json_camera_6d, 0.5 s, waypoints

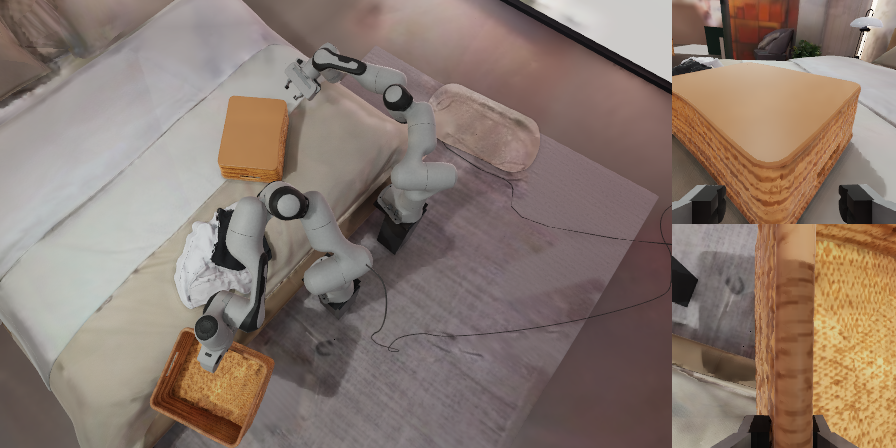R -395 443 1273, -5 49 87, -37 80 -48, 13. L -216 -642 1703, -73 64 26, -60 -77 22, 63. Camera 2010, 0 -35 -94
{"right": {"position": [-0.395, 0.443, 1.273], "rotation": [0.927, 0.345, -0.143, -0.370, 0.798, -0.476], "gripper": 0.013}, "left": {"position": [-0.216, -0.642, 1.703], "rotation": [-0.336, -0.003, -0.942, -0.600, -0.770, 0.216], "gripper": 0.063}}

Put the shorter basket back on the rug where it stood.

{"right": {"position": [-0.280, 0.607, 1.376], "rotation": [0.922, 0.360, -0.142, -0.379, 0.764, -0.522], "gripper": 0.000}, "left": {"position": [-0.215, -0.641, 1.701], "rotation": [-0.339, 0.001, -0.941, -0.602, -0.769, 0.216], "gripper": 0.065}}
